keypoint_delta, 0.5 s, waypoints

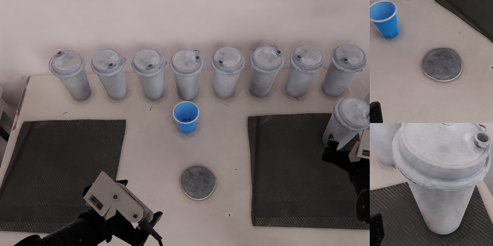R 360 715 365, 19 50 85, 97 3 -23, 93. L -109 645 212, 52 63 57, 74 0 -67, 93. Camera 848, -3 86 52, 100 3 0

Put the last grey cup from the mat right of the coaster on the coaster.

R500526504496499502506493504 L500500500503500497497500503
